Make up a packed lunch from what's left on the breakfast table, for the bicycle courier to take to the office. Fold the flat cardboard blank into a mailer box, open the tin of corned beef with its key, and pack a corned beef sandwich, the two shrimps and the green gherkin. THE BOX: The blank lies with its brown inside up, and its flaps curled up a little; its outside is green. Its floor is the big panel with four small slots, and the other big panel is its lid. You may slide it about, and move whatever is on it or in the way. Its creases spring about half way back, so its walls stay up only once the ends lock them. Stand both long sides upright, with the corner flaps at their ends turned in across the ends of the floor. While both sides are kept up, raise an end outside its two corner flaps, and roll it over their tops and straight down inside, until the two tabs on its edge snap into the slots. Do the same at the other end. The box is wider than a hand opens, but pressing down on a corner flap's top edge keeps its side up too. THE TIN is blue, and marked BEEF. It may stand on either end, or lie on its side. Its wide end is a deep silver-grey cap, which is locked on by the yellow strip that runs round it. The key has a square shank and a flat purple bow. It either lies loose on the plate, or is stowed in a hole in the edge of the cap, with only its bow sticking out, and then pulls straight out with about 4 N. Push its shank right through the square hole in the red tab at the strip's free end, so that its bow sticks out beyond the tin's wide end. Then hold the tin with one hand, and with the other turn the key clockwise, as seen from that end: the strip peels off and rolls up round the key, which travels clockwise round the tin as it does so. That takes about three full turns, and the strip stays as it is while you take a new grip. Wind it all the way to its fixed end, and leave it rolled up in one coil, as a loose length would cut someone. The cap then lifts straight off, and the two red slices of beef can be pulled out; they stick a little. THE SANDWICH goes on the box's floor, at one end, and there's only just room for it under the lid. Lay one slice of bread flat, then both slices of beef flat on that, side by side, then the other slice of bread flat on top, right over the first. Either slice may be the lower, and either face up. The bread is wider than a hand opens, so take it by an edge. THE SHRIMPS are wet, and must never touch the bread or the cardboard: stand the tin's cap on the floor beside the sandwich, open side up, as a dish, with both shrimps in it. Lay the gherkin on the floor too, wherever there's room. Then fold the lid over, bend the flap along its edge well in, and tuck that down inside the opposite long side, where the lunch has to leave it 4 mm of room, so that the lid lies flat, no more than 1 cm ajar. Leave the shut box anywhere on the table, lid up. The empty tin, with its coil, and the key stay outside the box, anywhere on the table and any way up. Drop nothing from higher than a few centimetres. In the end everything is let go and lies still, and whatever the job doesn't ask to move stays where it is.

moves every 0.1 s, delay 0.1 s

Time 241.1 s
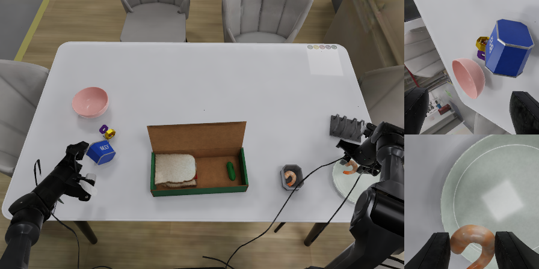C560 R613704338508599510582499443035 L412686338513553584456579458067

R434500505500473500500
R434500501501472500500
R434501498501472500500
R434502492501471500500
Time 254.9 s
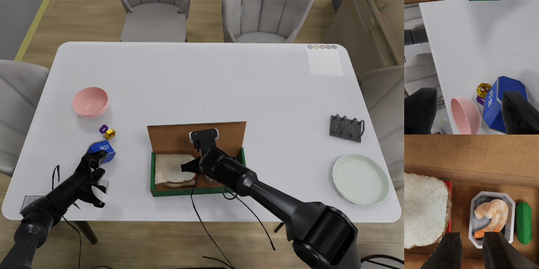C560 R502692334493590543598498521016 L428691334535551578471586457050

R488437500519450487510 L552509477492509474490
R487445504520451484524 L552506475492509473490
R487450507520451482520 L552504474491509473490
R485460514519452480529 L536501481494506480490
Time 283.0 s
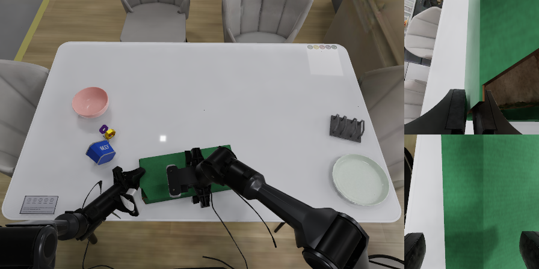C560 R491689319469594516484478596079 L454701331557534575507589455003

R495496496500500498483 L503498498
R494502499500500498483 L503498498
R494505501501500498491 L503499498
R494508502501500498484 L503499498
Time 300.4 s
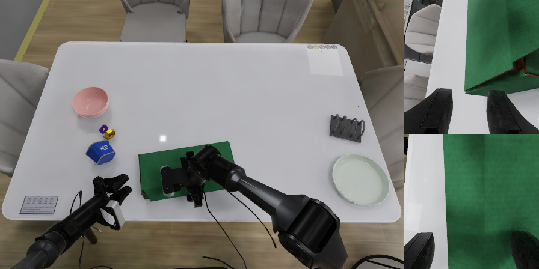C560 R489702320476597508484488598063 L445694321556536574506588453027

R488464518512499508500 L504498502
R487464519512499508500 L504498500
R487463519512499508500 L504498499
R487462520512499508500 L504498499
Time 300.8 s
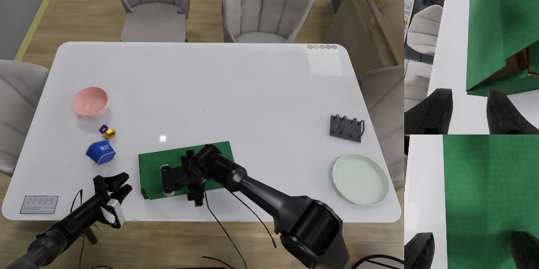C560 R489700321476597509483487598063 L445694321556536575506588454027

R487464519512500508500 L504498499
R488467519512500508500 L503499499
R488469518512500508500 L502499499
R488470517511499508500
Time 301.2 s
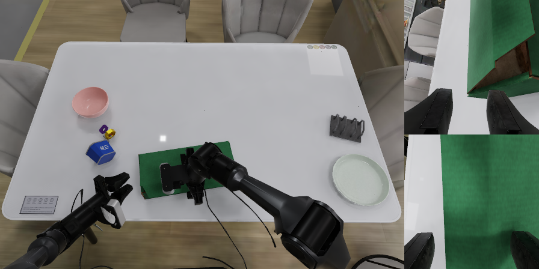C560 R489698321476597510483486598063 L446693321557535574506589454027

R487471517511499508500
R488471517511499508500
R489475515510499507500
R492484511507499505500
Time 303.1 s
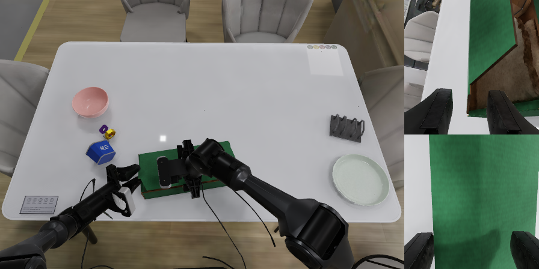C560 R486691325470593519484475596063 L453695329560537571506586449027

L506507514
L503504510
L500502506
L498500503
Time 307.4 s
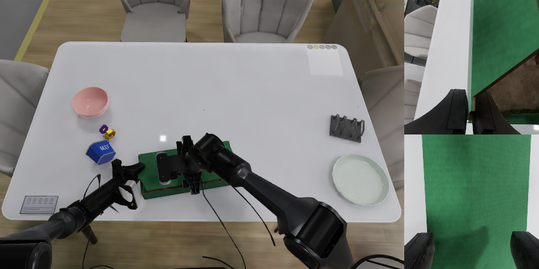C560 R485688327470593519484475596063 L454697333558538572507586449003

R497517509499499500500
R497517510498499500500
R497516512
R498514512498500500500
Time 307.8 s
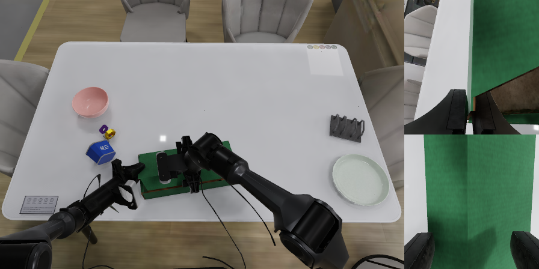C560 R485691328470594517483477596063 L454697333558538572507586449003

R498511511
R498509512
R498508513500501500500
R498507514
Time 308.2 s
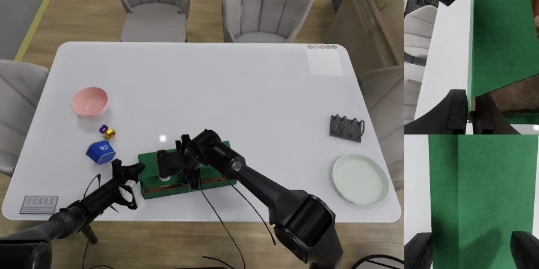C560 R484693330470594514482480596063 L454697333558538572507586449003

R498506512
R499505510
R499504509
R499504509
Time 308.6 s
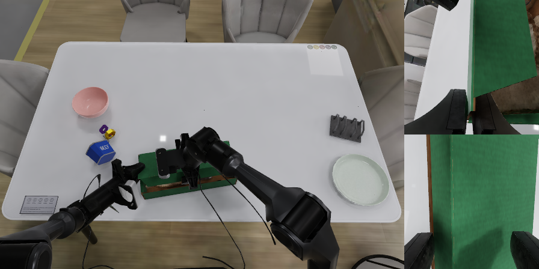C560 R484694331471595513482481597063 L454697333558538572507586449003

R499504509
R499504509
R499503508
R499502506
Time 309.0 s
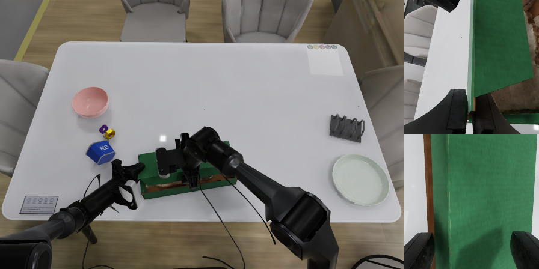C560 R484694332470595513483481597063 L454697333558538572507586449003

R499501504
R500500502
hold
hold
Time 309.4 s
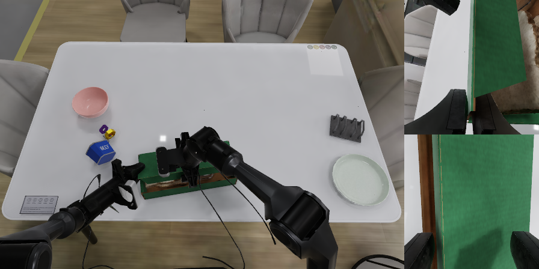C560 R484695333470594514483480597063 L454697333558538572507586449003

hold
R500503500 L501502499504500501498
R500506498 L501505497507500501498
R501509497 L501506496510500502498
R501510495 L502507496510500502498
R502510494 L502507496507500501498
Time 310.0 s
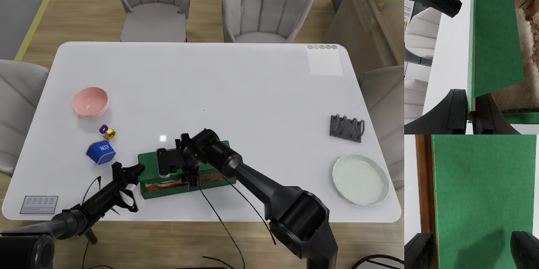C560 R483697333469594515484479597063 L454699333557534575506589455003

R501509493501499500500 L502508496503501501498
R501507493503499500500 L502508496
R501505492503499500500 L502509495
R501505491 L502509495
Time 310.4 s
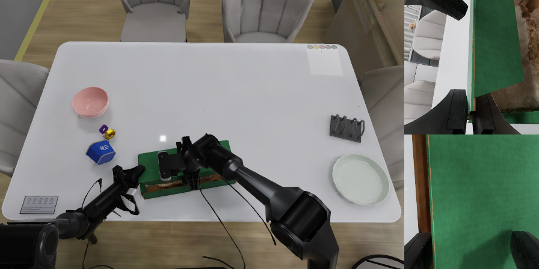C560 R484701333468593518484476596063 L454700332556530577505592460003

R501506491 L502510495
R502508490 L502512495
R502509490499500498500 L502512495
R502509489498500498500 L502511494497500499498
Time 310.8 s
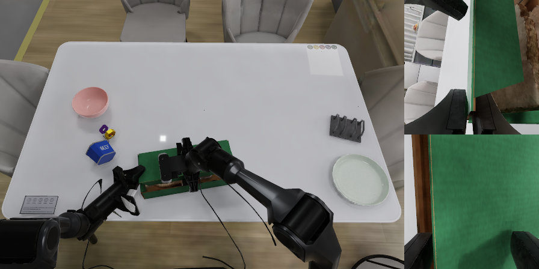C560 R484701333467592521484473595063 L454700332556529577505592462003

R502508489497500497500 L502511494496500499498
R502507489497500497500 L502510494496501499498
R502507489497500497500 L503510494496501499498
R502507489496500497500 L502510494496501499498
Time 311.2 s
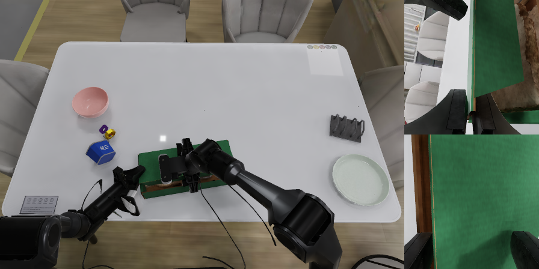C560 R484701333467592522484471595063 L454700332556528578504593463003

R502507489496500497500 L502509495496500499498
R502507489496500498500 L502508495495500499498
R502506490496500498500 L502508495495500499498
R502506491496500498500 L501508496495500499498
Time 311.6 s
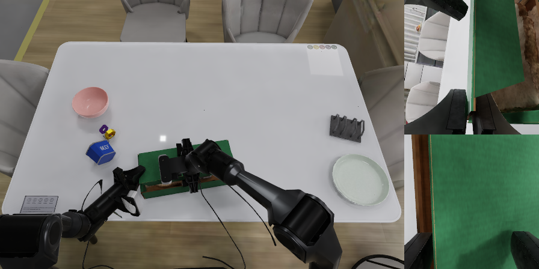C560 R484702333467592522484471594063 L454700332556527578505593464003

R503506491496500498500 L501508496495500499498
R503506492497500498500 L501507496495500500498
R503505493497500498500 L501507496495500500498
R503505493497500498500 L501508496495500500498
R503505493497500498500 L501507496495500500498
R502504494 L501507496496500500498
R502504495 L501507497496500500498
R502504496 L501507497495500500498
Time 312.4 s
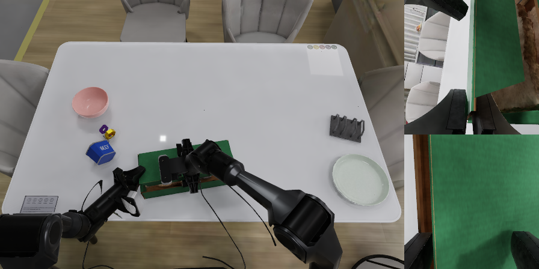C560 R484702333467592522484471594064 L454700332556527578505593464003

R501504496 L501507497495500500498
R501504496 L501507497495500500498
R501504496 L501507497495500500498
R501504496 L501507497495500500498
R501504496 L501507497495500500498
R501503496 L501507497495500500498
R502503496 L501507497495500500498
R502503496 L501507497495500500498
R501503496 L501507497495500500498
R501504496 L501507497495500500514
R501503496 L501507497495500500505
R501501499 L500503500
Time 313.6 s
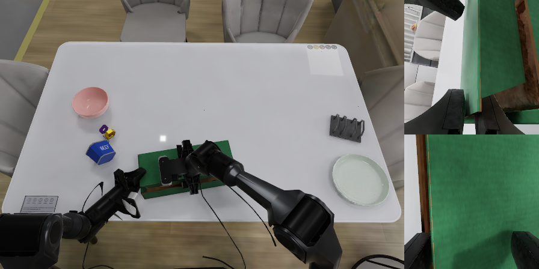C560 R484702332468593521484473595064 L455702331557530576505592460007

L496499504
R499499503 L496498504
R499499503 L496498504
R499499503 L496498504
R499499503 L496498504
R499499503 L497498504
R499499503 L497499504
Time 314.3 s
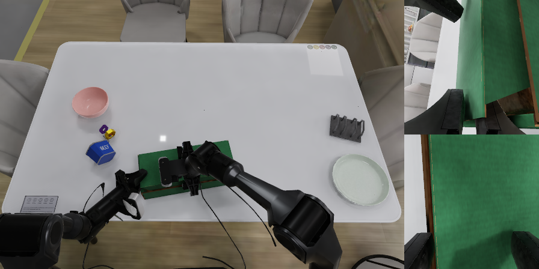C560 R484703331469593520484474595064 L456703330558531575505591459007

R499499503 L498499503
R499499503 L498498503
R499499503 L499499503
R499499503 L499499502
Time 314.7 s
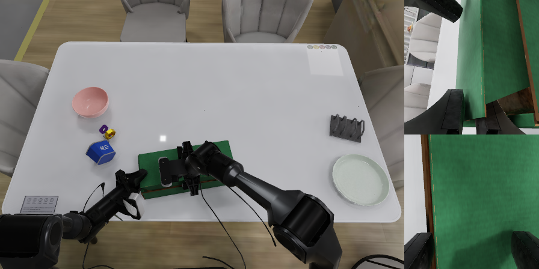C560 R484703331469593520484474595064 L456703330558532575504591459007

R499499503 L499499502
R499499503 L499499502
R499499503 L499499502
R500499502 L499499502
L499499502
L499499502
L499499502
L499499502
L499499502
L499499502
L499499502
R499501501 L499499502
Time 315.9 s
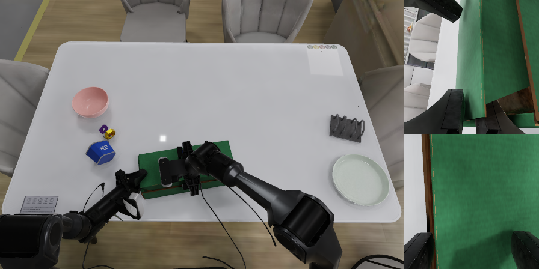C560 R484703331469593520484474595064 L456703330558532575504591459007

R499503501 L499499502
R499503501 L499498502
R500503501 L499497502
R499503501 L499497502501500499509
R499503501 L499498502501499499509
R499503501 L499498501501499499507
R500503501
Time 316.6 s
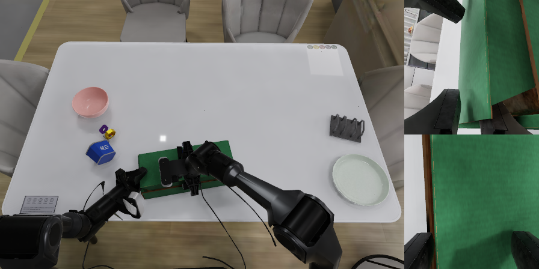C560 R484703331469593520483474595064 L456702331558531575504591459014

R500503501
R499503501
R499503501 L494499494
R499502501 L490498488
R499503501 L486496483
R500503501 L484496479
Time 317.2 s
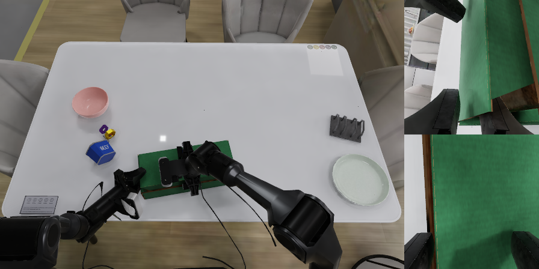C560 R484703331469593520483474595064 L454702330558531575504591460015

R500503501 L483492476497498499500
R503503503 L483488475495497499500
R505503504500503499500 L486486477495497498500
R505503504500503499500 L496484487500500497500
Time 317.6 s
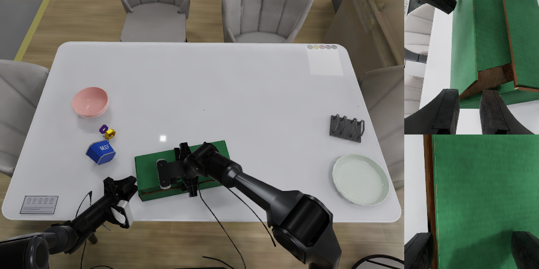C560 R483703330468593519481474595064 L447702322554539574503588452016

R505503504500503499500 L500481491502501495500
R505503504500503499500 L500481492503501495500
R505503504500503499500 L499480492503500495500
R505503504500503499500 L500482493502500495500
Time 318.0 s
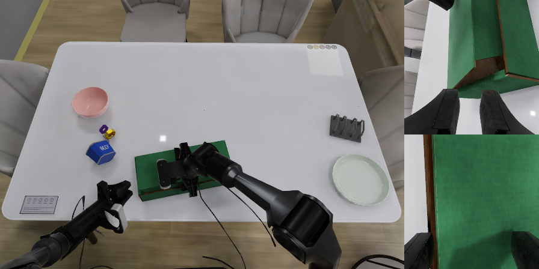C560 R483703330468593519481474595064 L445700318553542574503586449016

R505503504500503499500 L501484494502501495500
R505502504500503499500 L502485494502501495500
R505503504500503499500 L502484495502501495500
R505503504500503499500 L502484496503500495500
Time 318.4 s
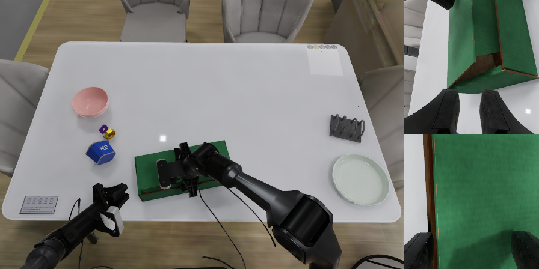C560 R483703330468593519481474595064 L443698316553544573503584447016

R505503504500503499500 L503485499503501495500
R505503504500503499500 L504487501504501495500
R505502504500503500500 L505488502504501495500
R505502504500503499500 L505487503505501495500
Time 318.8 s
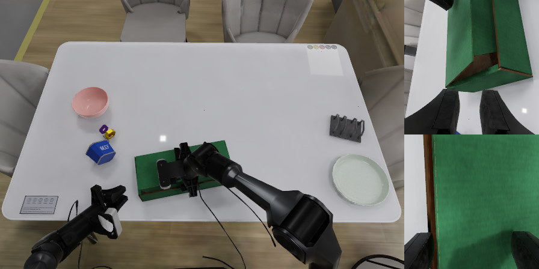C560 R483703330468593519481474595064 L442698314552545572504583445016

R505503504500503499500 L505487504505501495500
R505503504500503499500 L505487504505501495500
R505503504500503499500 L504488503505501496500
R505503504500503499500 L503490503504500497500
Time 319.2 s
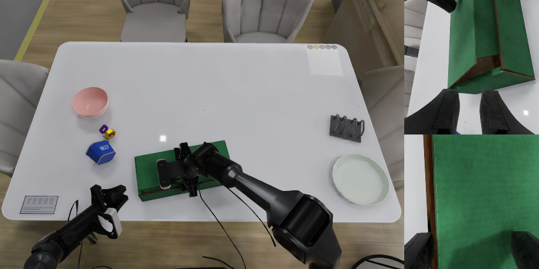C560 R483703330468593519481474595064 L443697314554543573505584446016

R505503504500503499500 L501494502503500499500
R505502504500503499500 L501497502
R505502504500503499500 L500498501
R505503504500503500500
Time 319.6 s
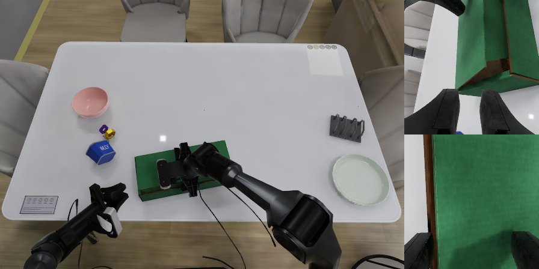C560 R483703330468593519481474595064 L443695315554540574507586449016

R505503504500503499500
R505502504500503499500
R505502504500503500500
R503502502496501499500
R502502499492499498500
R503502499488499497500
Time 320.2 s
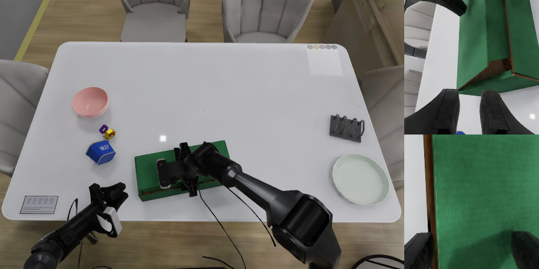C560 R483703330468593517481476595064 L443694315554540574507586449016

R503501497486500497500
R503501496486500497500
R503500495486500497500
R503500494488501498500
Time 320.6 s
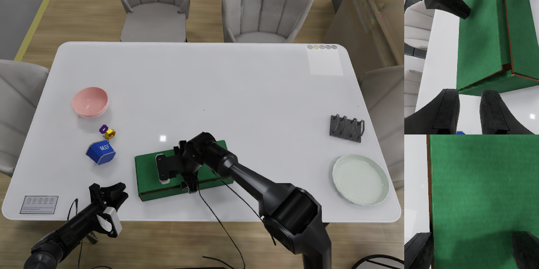C560 R483704330471596505479489597064 L443694315554540574507586449016

R503502494490501498500
R503503494492501499500
R502502494494501499500
R502502494495501499500
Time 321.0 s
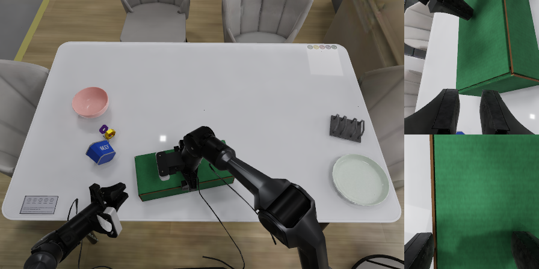C560 R483705330473596497478497598064 L443695315554540574507586449016

R502502494496501499500
R502502494496501499500
R502502494496501499500
R502502494496501499500
R502502494496501499500
R502503494496501499500
R502502494496501499500
R502502494496501499500
R502502494496501499500
R502502494497501499500
R502502494497501499500
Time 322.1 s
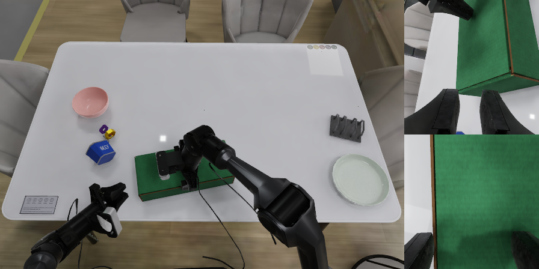C560 R483705330473596496478498598064 L443695315554540574507586449016

R502503494496501499500
R501498496498501500500 L499498498500500500517
R501493498500500500500 L498495496500500500517
R501485498502500501500 L497493495500500499526
R502477499504501501500 L497492494499501499519
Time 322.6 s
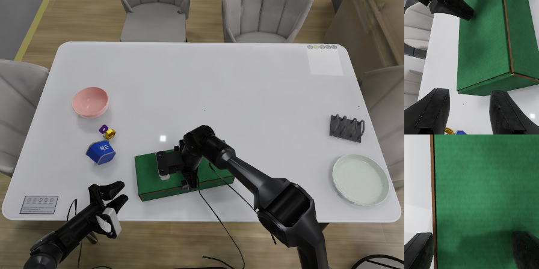C560 R483705330473596496478498598064 L443694314554540574506586449036

R509466497507501501500 L497491494499501499526
R516455497510501502500 L497492494499500499518
R524450498510501504507 L496493494499500499525
R529448501510502505507 L496494495499499499518
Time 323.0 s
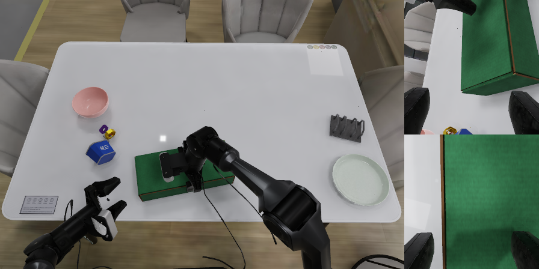C560 R488702328476597498478496597065 L442690312555540574506586449070

R526455503509502505500 L496495497499499500508
R530459504509501505508 L497498499
R530461504508501505508 L497500501
R529462504508501504500 L497501502
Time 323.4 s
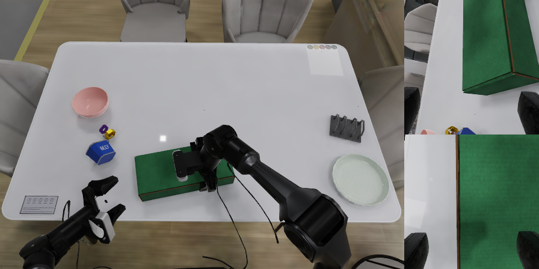C560 R498694327475597503478492597076 L442689311555540573505586449083

R517467504507501504500 L497501502
R513470503506500504507 L497501503
R513473502506500504507 L497501502
R514473502506501504500 L497501502
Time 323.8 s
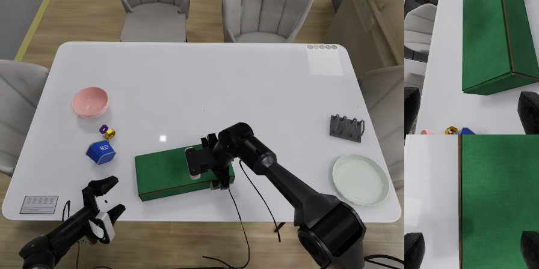C560 R505690328474597505478489597082 L442689311555540573505586449083

R511474502506501504500 L498501502
R508475503506501504500 L498501501
R507476503505501504500
R507477502505501504500
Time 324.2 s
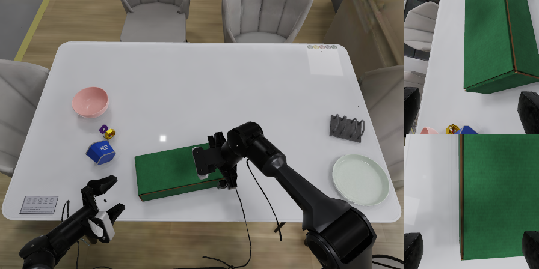C560 R509687328474596507478487597083 L441688311554540574506586449083

R506477502505501504500
R506477502505501504500
R503478502505501504500
R500479502505501504500
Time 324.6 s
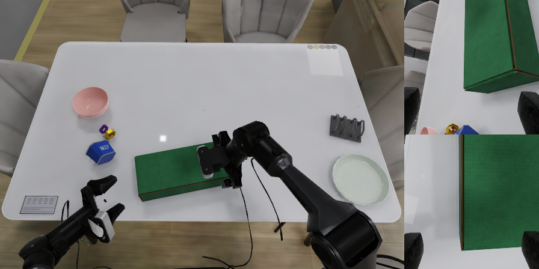C560 R512686328474596508478486597083 L441689311554540574506586449083

R498481502504501504500
R498482502504501504500
R498482502504501504500
R497482502504501504500
R497484502503501504500
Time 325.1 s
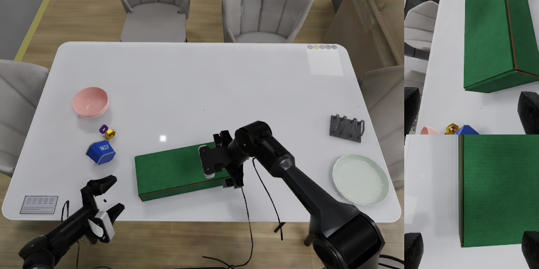C560 R513684328473596509478485596083 L441689311554540574506586449083

R498488502503501503500
R498493502
R499497502
R499499502
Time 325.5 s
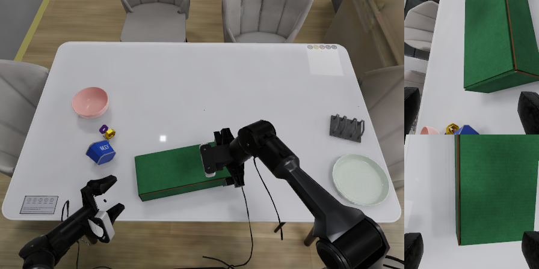C560 R512681328471595511479482596083 L441689311554540574506586449083

hold
hold
hold
hold
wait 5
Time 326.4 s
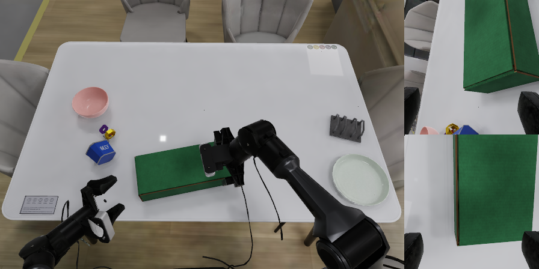C560 R512681328471595512479482596083 L441689311554540574506586449083

hold
hold
hold
hold
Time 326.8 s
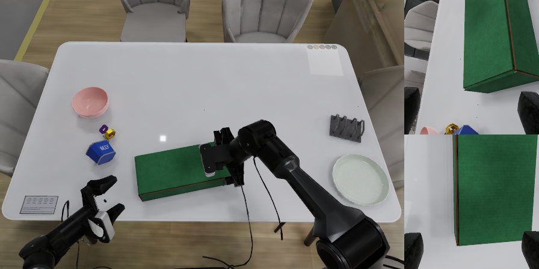C560 R512681328471595512479482596083 L441689311554540574506586449083

done
